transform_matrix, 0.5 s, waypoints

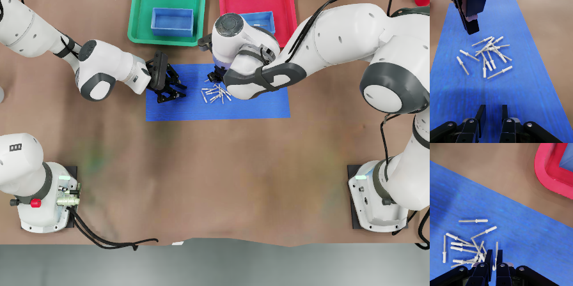R 342 -47 52, 1 0 -100, 46 -89 1, 9. L 313 104 17, -7 -69 -72, -99 11 0, 24. Camera -158 -23 1257, 23 1 -97, 0 -100 -1
right matrix: 0.885 0.465 0.009 0.342 0.465 -0.885 -0.002 -0.047 0.007 0.006 -1.000 0.052; gripper: 0.009
left matrix: -0.076 -0.994 -0.073 0.313 -0.714 0.105 -0.692 0.104 0.696 0.000 -0.718 0.017; gripper: 0.024

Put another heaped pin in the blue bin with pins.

right matrix: 0.904 0.427 -0.001 0.340 0.427 -0.904 -0.001 -0.049 -0.002 0.001 -1.000 0.028; gripper: 0.010
left matrix: -0.074 -0.995 -0.071 0.315 -0.713 0.102 -0.694 0.105 0.698 -0.001 -0.716 0.015
